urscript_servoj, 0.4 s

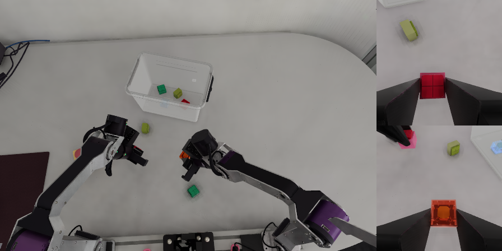R joints 41 95 49 -5 -8 -10, 284 -7 85, 35 51 -79, 82 -58 -1, 31. L joints -18 90 55 -35 6 16, 310 171 92, 29 -20 -94, -57 -82 0, 31. Camera 18 -15 923, 41 0 -91, -5 -100 -2
servoj([0.7231, 1.6615, 0.8533, -0.0927, -0.1394, -0.1665]) # right
rq_move(166) # right
servoj([-0.3170, 1.5786, 0.9543, -0.6163, 0.1115, 0.2809]) # left
rq_move(166) # left

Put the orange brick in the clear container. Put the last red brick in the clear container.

servoj([0.6326, 1.6624, 1.1513, -0.3639, -0.1813, -0.2136]) # right
rq_move(237) # right
servoj([-0.3077, 1.6728, 1.3130, -0.7968, 0.1341, 0.2634]) # left
rq_move(240) # left
